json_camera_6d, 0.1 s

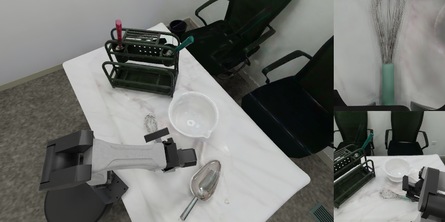R -7 215 673, -12 6 99, 93 -33 14, 60. Camera 724, 0 -44 -90
{"arm": {"position": [-0.007, 0.215, 0.673], "rotation": [-0.337, -0.941, 0.014, 0.933, -0.333, 0.137], "gripper": 0.060}}

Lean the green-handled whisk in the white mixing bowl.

{"arm": {"position": [-0.018, 0.221, 0.679], "rotation": [-0.312, -0.950, 0.013, 0.939, -0.306, 0.154], "gripper": 0.060}}
